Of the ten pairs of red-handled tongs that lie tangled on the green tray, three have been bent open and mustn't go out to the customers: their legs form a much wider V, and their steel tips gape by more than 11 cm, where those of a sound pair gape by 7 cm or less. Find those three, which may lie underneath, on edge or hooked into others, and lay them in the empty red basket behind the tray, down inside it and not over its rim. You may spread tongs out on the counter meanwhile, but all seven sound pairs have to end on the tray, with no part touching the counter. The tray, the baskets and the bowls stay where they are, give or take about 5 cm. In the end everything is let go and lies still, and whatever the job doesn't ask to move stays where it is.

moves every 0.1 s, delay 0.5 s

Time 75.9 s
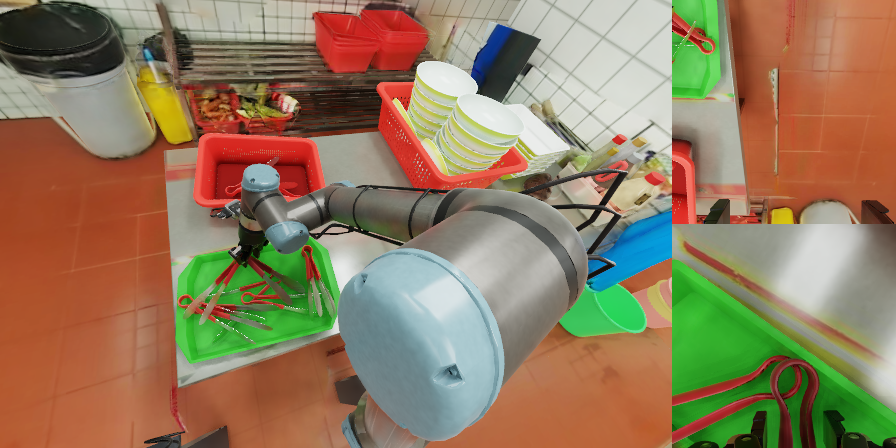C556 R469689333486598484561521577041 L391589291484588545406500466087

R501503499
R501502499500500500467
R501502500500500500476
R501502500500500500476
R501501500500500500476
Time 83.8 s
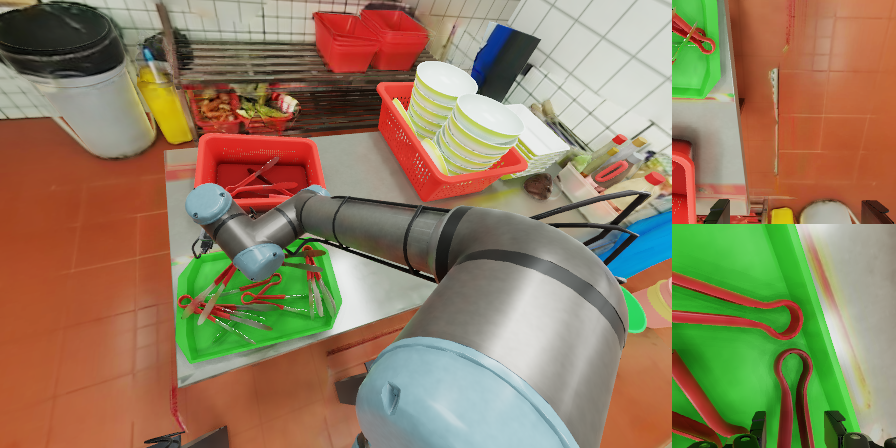C556 R477679333520597516506483598042 L391589291484588545406500466087

R501501499499498500500
R502501496497494500500
R505501492495489501500
R508502486492482502500
R510502481490476503500
R511502477488470505500
R512502473487466506500
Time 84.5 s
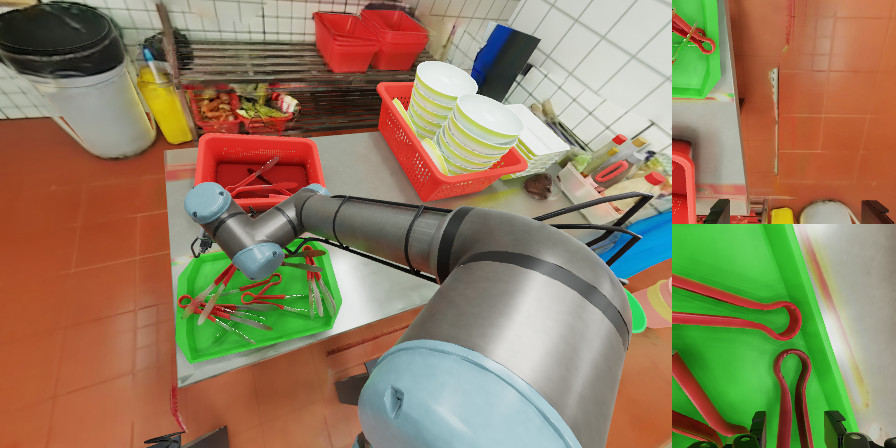C556 R477679333520597516505483598042 L391589291484588545406500466087

R512502471488463507500
R511502470489462508500
R510501471490463508500
R509501474491467508500
R507501478493472507500
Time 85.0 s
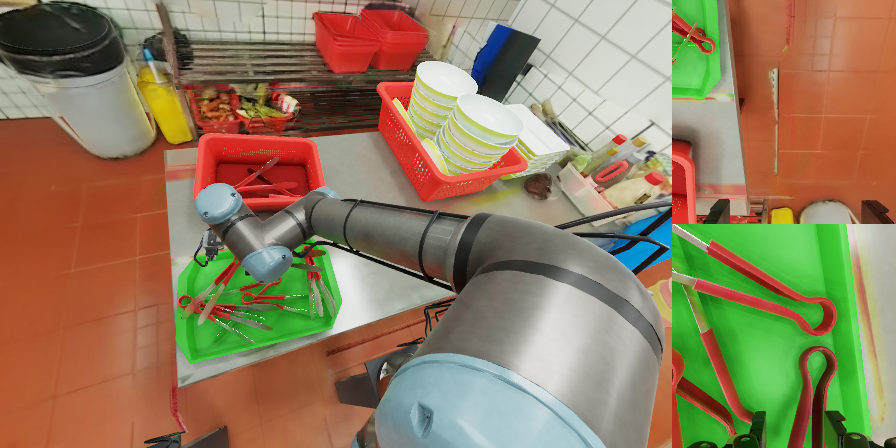C556 R479679328514598510483492598042 L391589291484588545406500466087

R505501483495479506500
R504501489497486504500
R502501494499492502500
R502501497499496501500
hold
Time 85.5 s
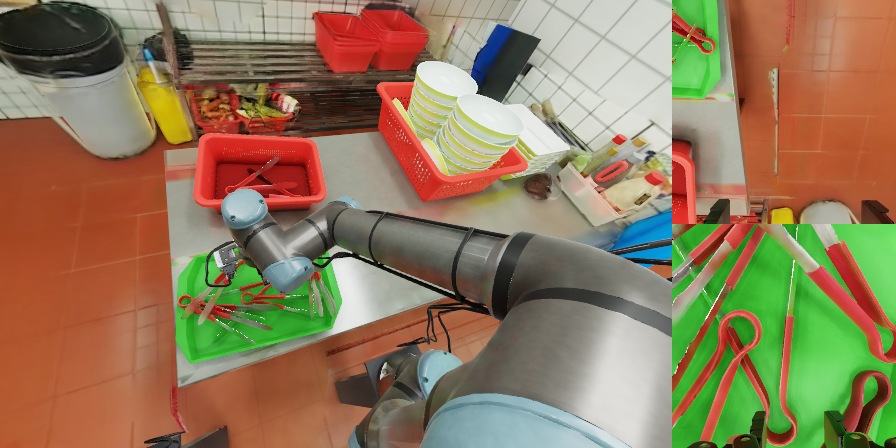C556 R482679319504600502448500585042 L391589291484588545406500466087

hold
hold
hold
hold
hold
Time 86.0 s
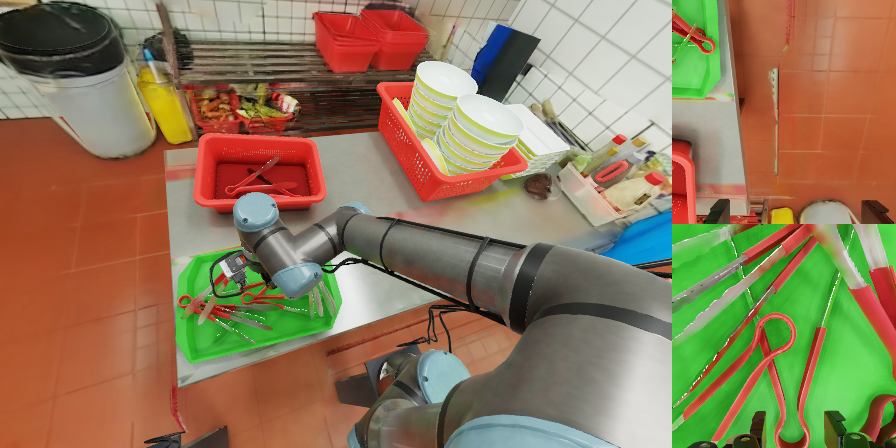C556 R483679317500600500438500579042 L391589291484588545406500466087

hold
R499506500
R499512500
R499518500
R499517500
R499519499
R499520499
R499522499
